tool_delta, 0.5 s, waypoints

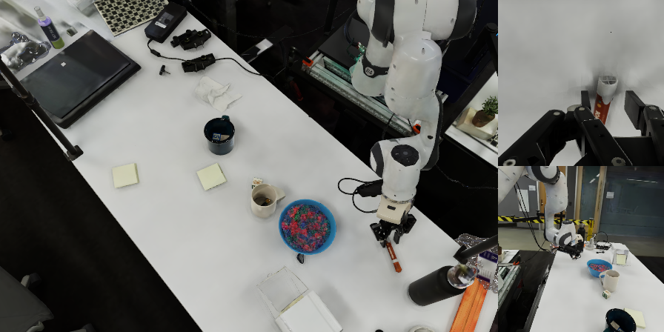R 438 1171 341, 10 91 -40, 97 0 24, 41. Camera 1188, 0 89 46, 100 0 0

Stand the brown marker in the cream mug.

R499500500500499500460
